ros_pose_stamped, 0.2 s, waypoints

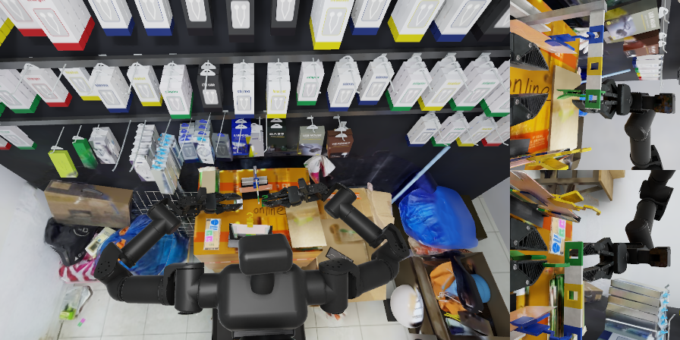R 381 -29 153, -8 96 -28, 100 9 1, 12. L 379 87 148, 17 -95 -26, -98 -18 0, 30. Camera -81 25 1275, 48 -1 -88, -1 -100 0
right_pose: {position: {x: 0.3814, y: -0.0291, z: 0.1535}, orientation: {x: -0.538, y: -0.591, z: -0.407, w: 0.442}}
right_gripper: {position: 0.0125}
left_pose: {position: {x: 0.3794, y: 0.0872, z: 0.1478}, orientation: {x: 0.609, y: -0.509, z: 0.468, w: 0.388}}
left_gripper: {position: 0.0302}

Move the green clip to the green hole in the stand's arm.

right_pose: {position: {x: 0.3677, y: -0.0248, z: 0.1523}, orientation: {x: -0.537, y: -0.592, z: -0.406, w: 0.443}}
right_gripper: {position: 0.0000}
left_pose: {position: {x: 0.3795, y: 0.0872, z: 0.1477}, orientation: {x: 0.609, y: -0.510, z: 0.468, w: 0.388}}
left_gripper: {position: 0.0311}
